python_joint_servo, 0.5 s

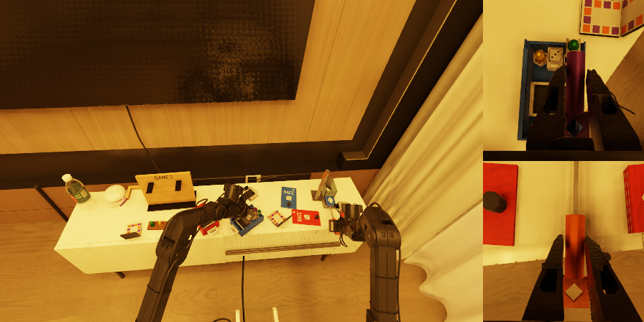R joints -13 109 -55 -30 8 1, 460 -407 28, 61 -6 -79, -10 -100 0, 16. L joints -38 122 -111 13 -2 26, 486 -24 122, 42 -59 -70, -81 -59 1, 16. Camera -51 62 965, 70 -5 -71, -6 -100 1
right.servo_j([-0.229, 1.904, -0.956, -0.523, 0.148, 0.011])
right.gripper.move(0.016)
left.servo_j([-0.656, 2.137, -1.929, 0.225, -0.035, 0.446])
left.gripper.move(0.016)

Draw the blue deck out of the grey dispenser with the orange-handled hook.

right.servo_j([-0.231, 1.885, -0.905, -0.560, 0.150, 0.008])
right.gripper.move(0.000)
left.servo_j([-0.659, 2.137, -1.934, 0.232, -0.035, 0.444])
left.gripper.move(0.000)
